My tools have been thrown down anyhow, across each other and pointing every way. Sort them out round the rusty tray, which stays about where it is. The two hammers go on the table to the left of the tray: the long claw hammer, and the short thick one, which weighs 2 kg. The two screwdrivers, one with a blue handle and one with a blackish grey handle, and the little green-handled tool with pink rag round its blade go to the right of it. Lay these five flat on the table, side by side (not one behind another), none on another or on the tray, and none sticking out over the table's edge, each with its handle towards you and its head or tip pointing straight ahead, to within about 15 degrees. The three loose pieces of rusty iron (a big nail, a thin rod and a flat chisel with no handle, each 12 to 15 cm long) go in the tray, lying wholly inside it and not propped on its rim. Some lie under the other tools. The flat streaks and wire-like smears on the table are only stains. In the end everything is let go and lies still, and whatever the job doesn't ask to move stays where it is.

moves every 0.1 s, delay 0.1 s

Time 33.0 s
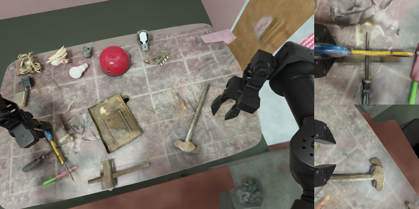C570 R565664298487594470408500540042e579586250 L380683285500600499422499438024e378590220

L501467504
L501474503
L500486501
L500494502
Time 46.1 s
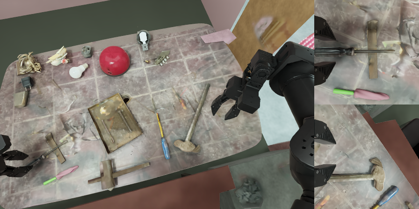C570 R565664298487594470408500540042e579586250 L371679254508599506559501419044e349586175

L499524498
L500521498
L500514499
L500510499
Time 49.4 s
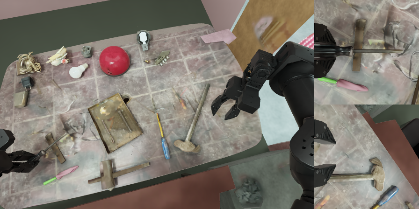C570 R565664298487594470408500540042e579586250 L384672256510599509569499428025e351585180

L534500508502491498490
L535500508501492498490
L523501506501494499490
L524501506501494499490
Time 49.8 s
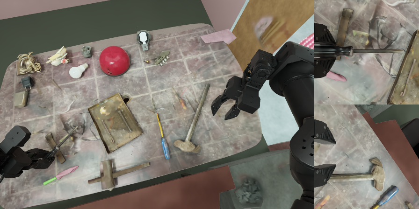C570 R565664298487594470408500540042e579586250 L398671259511599513578499437025e353588188

L530501506501492498490
L536501508501492498490
L523502506501494499490e505497511
L523503505500494499490e505495511
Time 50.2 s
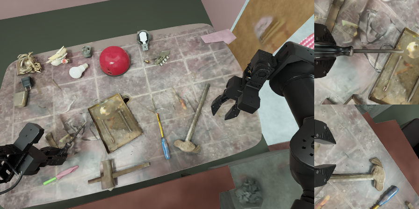C570 R565664298487594470408500540042e579586250 L410671261512598516584499446025e356591194

L528501506501491500490
L535502507501491499490
L523502504500494499490
L524502504500495499490
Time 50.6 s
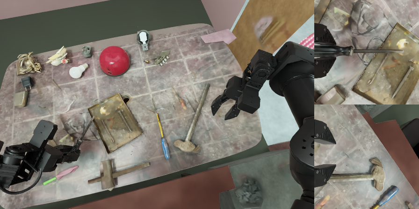C570 R565664298487594470408500540042e579586250 L422671264511598518590498456025e359590199

L530502506500492500490
L537502505500492499490
L525503502500495499490
L525503502499494500490
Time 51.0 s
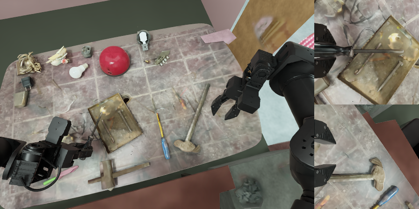C570 R565664298487594470408500540042e579586250 L433671267510597520594498466025e363592205

L531503505498491500490
L537503504498492500490
L524503503499494500490e513512512
L525503503499494500490e514512512
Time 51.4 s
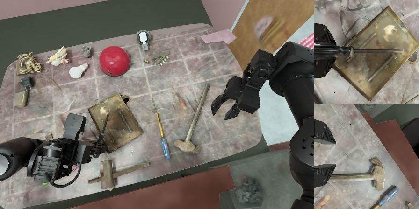C570 R565664298487594470408500540042e579586250 L445671269507598520597498476025e369594212

L531502505498491499490
L538501505498492499490
L524502504499494500490
L525502503498494500490
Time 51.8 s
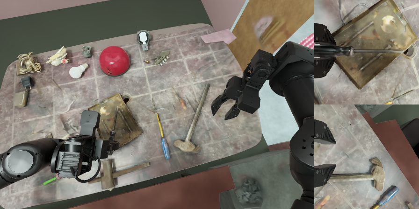C570 R565664298487594470408500540042e579586250 L457671271506598519599497487025e377597219

L530502506497491500490
L538501506498491499490e530497520
L525502504499494499490e520491514
L523501505499494500490
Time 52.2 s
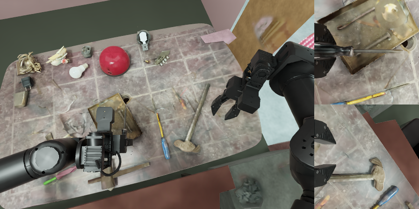C570 R565664298487594470408500540042e579586250 L470671273505599516600495498025e387598225

L528501507498491500490
L536501505497492500490
L524502504498494500490e525496511
L525503505498493499490e525496509
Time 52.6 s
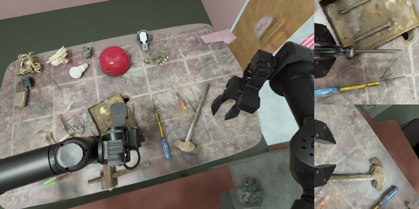C570 R565664298487594470408500540042e579586250 L482671275503599514599495509025e398598230

L528505508498491500490
L535506506498491500490
L521505503498494500490
L510515502499497499490
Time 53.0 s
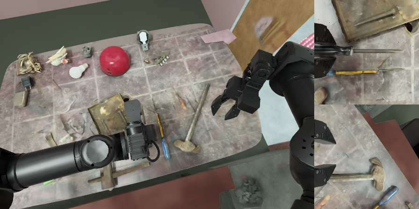C570 R565664298487594470408500540042e579586250 L493673278502599512598495520025e410598233

L506524503
L507526499499498501490
L504515499
L501512499
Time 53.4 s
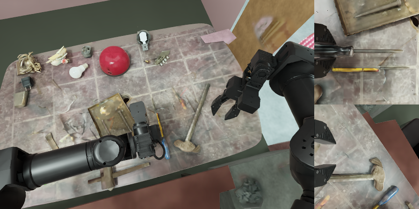C570 R565664298487594470408500540042e579586250 L496680279502599511597495523025e414601233

L499514500
L500515499
L500512499
L501510498
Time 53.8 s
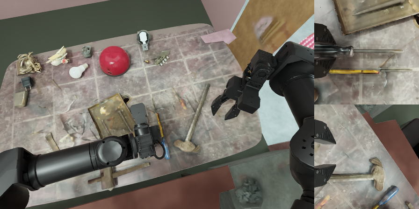C570 R565664298487594470408500540042e579586250 L496684279502599511597495524025e415603233

L500508499
L500507499
L500508499
L501510498
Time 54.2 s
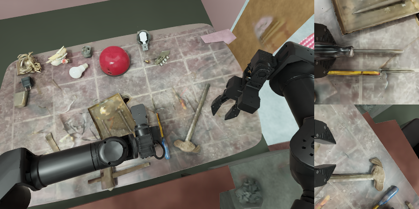C570 R565664298487594470408500540042e579586250 L496687279502599512597495524025e416604233

L501508498
L500504499499500500514
L500502499500500500511
L501501499500500500509
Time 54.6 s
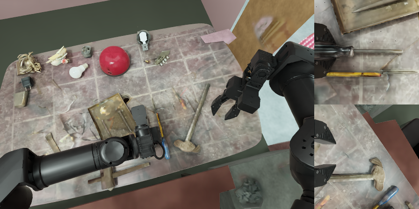C570 R565664298487594470408500540042e579586250 L496689279502599511597495524029e416605233

L501501499
hold
L501501499
hold
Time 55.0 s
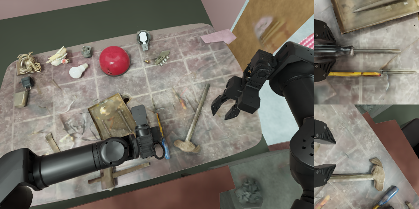C570 R565664298487594470408500540042e579586250 L496689279502599511597495524035e416605233

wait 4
L499490498
L499479497
L495463497501502499500
L490455495501503499500
L479469493501507500500
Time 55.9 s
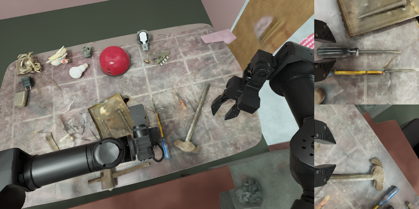C570 R565664298487594470408500540042e579586250 L494679276502599510597496522035e412602233

L472486490502511500500
L466495489501511501500
L478496493501507501500
L478497494501507500500
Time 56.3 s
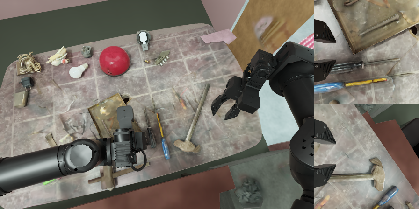C570 R565664298487594470408500540042e579586250 L484674272503599511600496509035e399597231

L472499489501511500500
L464499490501511501500
L476499492501508501500e480486492
L476499493501508501500e480486491
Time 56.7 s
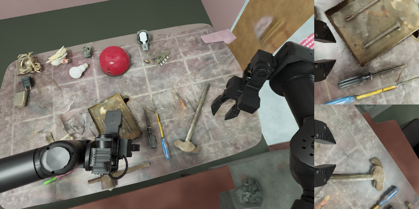C570 R565664298487594470408500540042e579586250 L473674268505599511600496495035e389594226

L469499490501511501500
L463499490502511501500
L476499493501508500500
L477499492501508500500
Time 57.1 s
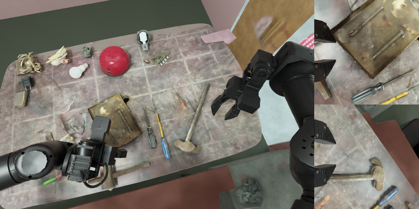C570 R565664298487594470408500540042e579586250 L461674263506599511598496480035e379590221

L470499490501510501500
L465499489501511501500
L476498493501508500500
L476498493501507500500
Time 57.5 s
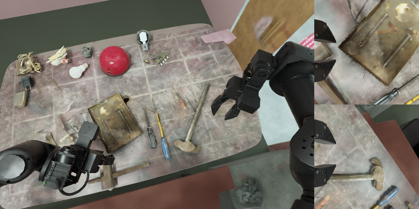C570 R565664298487594470408500540042e579586250 L450674259507599511594497466035e371588215

L471499490502510500500
L465498490502511501500
L477498493501508500500
L477497494501508500500e488505484
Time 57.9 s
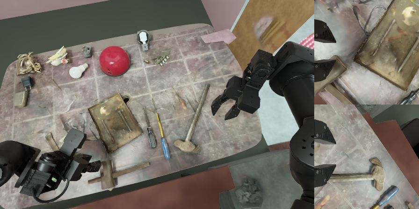C570 R565664298487594470408500540042e579586250 L438674254508599511588498453035e365587207

L471498490501510500500e486506480
L468499489501510500500
L478498493501508500500
L478498493501508500500
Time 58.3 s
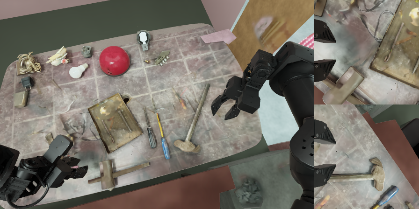C570 R565664298487594470408500540042e579586250 L427674250510599510580498441035e359589200

L472499490501510500500
L467499488501511500500
L479498491501508499500
L479498491501508499500
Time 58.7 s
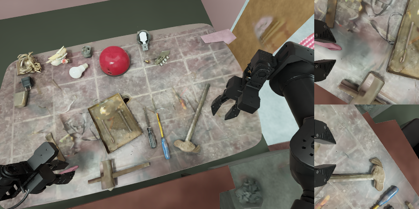C570 R565664298487594470408500540042e579586250 L415674246511599510571499430035e354589190

L472499489502511500500e488492468
L468499486501511500500e487490462
L480499489501508500500
L483504490501507500500
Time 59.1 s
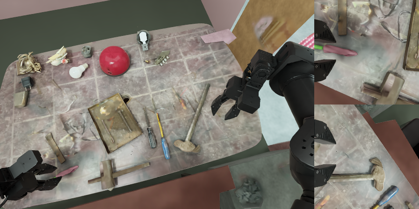C570 R565664298487594470408500540042e579586250 L404674242513599509560499420035e350588178

L482506492501508499500
L482508490500506499500
L486506493500505500500
L489505495500504500500
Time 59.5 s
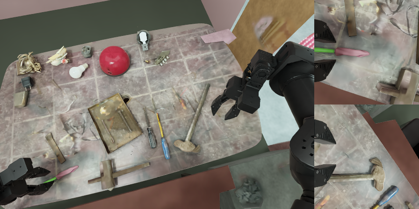C570 R565664298487594470408500540042e579586250 L396677239514599508552500415035e348588169

L495502498
L497504499
L498505501
L497507500501501500500
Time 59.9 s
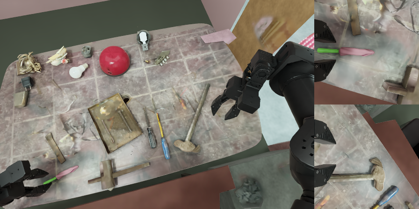C570 R565664298487594470408500540042e579586250 L394678238515599508550500413035e348588166

L498507500
L498507499
L498507500
L498505500
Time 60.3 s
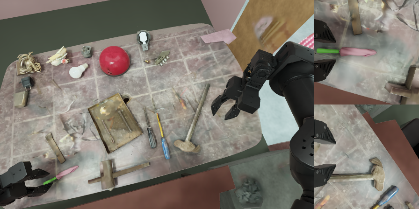C570 R565664298487594470408500540042e579586250 L393681237515599508549500413035e348589165

L499502500
hold
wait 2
L500507501
L500514501
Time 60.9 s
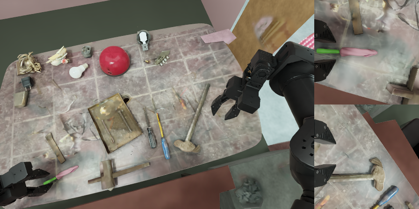C570 R565664298487594470408500540042e579586250 L393683238515599509549501413035e348589165

L500514499
L501511499
L501509499
L501507499
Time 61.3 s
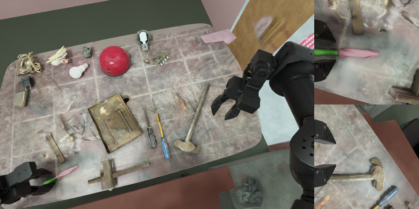C570 R565664298487594470408500540042e579586250 L393688238515599509549501413035e348590166

L500504500499501500465
L501501500500501500465
L501500500500500500475
L501500500500500500490
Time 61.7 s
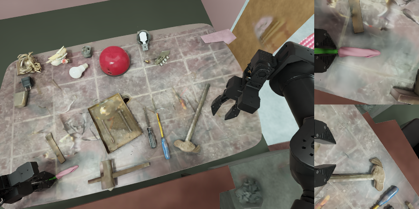C570 R565664298487594470408500540042e579586250 L393689238515599508548500413010e348591167

L500500500500500500490
L500500500500500500490
L500489500
L500479500
L500468503
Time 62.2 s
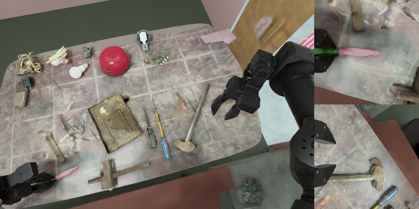C570 R565664298487594470408500540042e579586250 L393687237515599507549499413010e348590166

L500462503
L500466504
L499473504
L499486502
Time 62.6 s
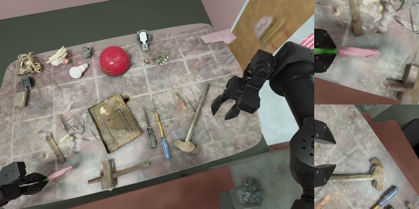C570 R565664298487594470408500540042e579586250 L393674237515599507548499413010e348588164

L499495503
hold
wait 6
L510499504500497499490
L519499508499494498490
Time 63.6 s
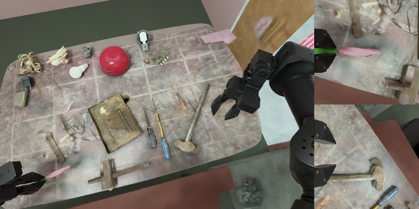C570 R565664298487594470408500540042e579586250 L394672238515598508550500413010e348587165

L527499512499493497490
L531500513499492497490
L528500512499493498490
L528500513499492497490
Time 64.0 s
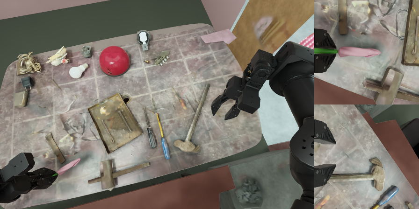C570 R565664298487594470408500540042e579586250 L405671242518598509559497419010e350587176

L531501514499491496490
L532501515499491496490
L520501508499494498490
L520501509499494498490
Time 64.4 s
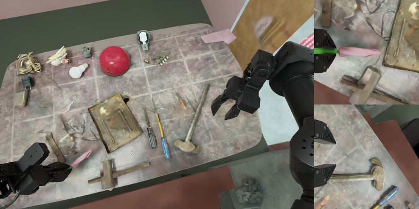C570 R565664298487594470408500540042e579586250 L417671247521597510568493427010e353588187

L529501512499492497490
L534501514500491496490
L520502507500494497490
L520503506499494498490
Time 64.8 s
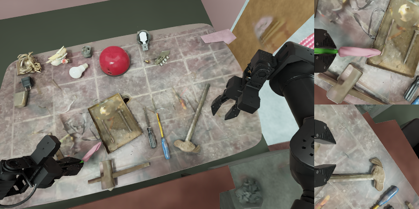C570 R565664298487594470408500540042e579586250 L428671252524596513575490435010e356590194

L529501511499491497490
L534502512499491496490
L519503507499495498490
L520503506499495498490
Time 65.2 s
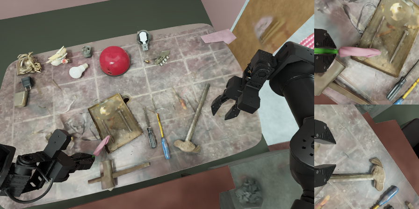C570 R565664298487594470408500540042e579586250 L439671257526595515582486444010e360592200

L529502511499491497490
L535503510498491497490
L521503505498495498490
L521502506499495498490
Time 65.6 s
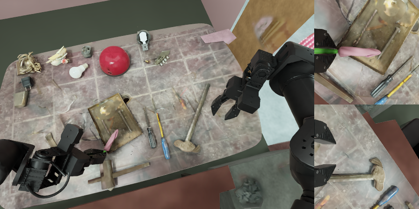C570 R565664298487594470408500540042e579586250 L449671261528595517587483453010e364593206

L528502511499491497490
L535502510498491497490
L521503506498495499490
L521502506498495498490e513513510
